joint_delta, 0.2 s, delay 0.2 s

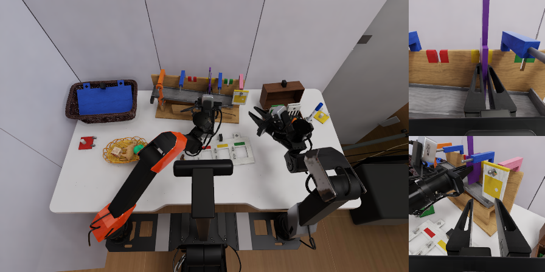R joints 7 95 -25 -72 35 0, 369 -189 199, 75 66 0, 66 -75 0, 27. L joints -48 141 -86 -74 40 11, 496 -29 178, 98 -9 19, -9 -100 1, 6. Camera -113 -1 855, 50 -1 -87, -1 -100 0

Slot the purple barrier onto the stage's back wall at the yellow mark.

R500500500500500500501 L500507508492499500494
